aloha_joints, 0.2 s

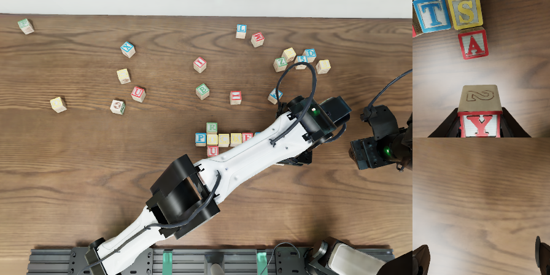R joints -28 81 57 -52 -4 -42, 262 -378 120, 25 -7 -97, 24 -96 13, 80. L joints -58 136 129 -79 2 -50, 248 -164 104, 2 -7 -100, -14 -99 7, 29. Camera 62 34 787, 32 -2 -95, 0 -100 2
[-1.019, 2.376, 2.259, -1.379, 0.032, -0.877, 0.28, -0.493, 1.413, 1.003, -0.902, -0.065, -0.739, 0.77]

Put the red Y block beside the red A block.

[-1.037, 2.397, 2.272, -1.343, 0.033, -1.009, 0.14, -0.497, 1.441, 1.008, -0.899, -0.090, -0.716, 0.78]
